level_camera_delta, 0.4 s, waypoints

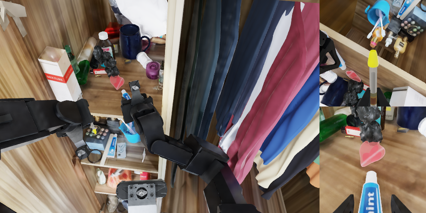R -89 563 535, -44 27 86, 89 1 45, 39. L -191 514 404, 20 77 60, -89 40 -22, 6. Camera 983, 2 75 66, 100 -3 0

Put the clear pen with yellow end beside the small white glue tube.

R511468409512487524502 L500500500500500500496
